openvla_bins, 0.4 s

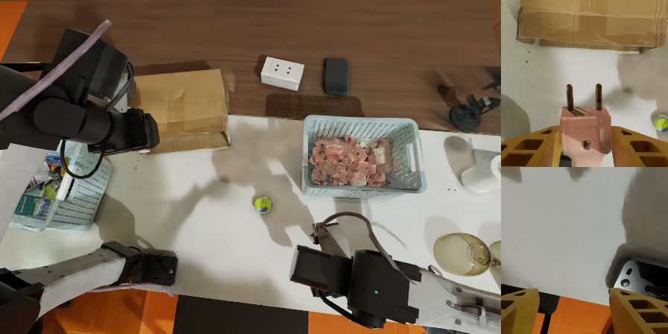R 171 229 571, 5 32 95, 98 -19 1, 49. L -209 -55 506, 6 3 100, 98 -17 -5, 32. Camera 719, -4 -32 -95

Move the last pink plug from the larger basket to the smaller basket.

128 128 128 128 128 128 135 175 125 124 131 142 177 0
